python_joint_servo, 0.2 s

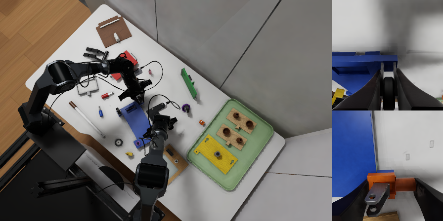R joints 30 120 -70 1 45 -38, 308 -112 32, -3 3 -100, 93 -36 -4, 63. L joints -21 133 -89 -36 57 -71, 357 51 39, -20 -46 -86, 94 -34 -3, 19. Camera 204 -239 1191, 16 14 -98, 64 -77 0
right.servo_j([0.518, 2.086, -1.218, 0.010, 0.789, -0.672])
right.gripper.move(0.063)
left.servo_j([-0.374, 2.328, -1.550, -0.620, 0.998, -1.239])
left.gripper.move(0.019)

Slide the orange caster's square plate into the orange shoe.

right.servo_j([0.519, 2.091, -1.222, -0.001, 0.789, -0.671])
right.gripper.move(0.076)
left.servo_j([-0.374, 2.329, -1.553, -0.619, 0.999, -1.240])
left.gripper.move(0.032)
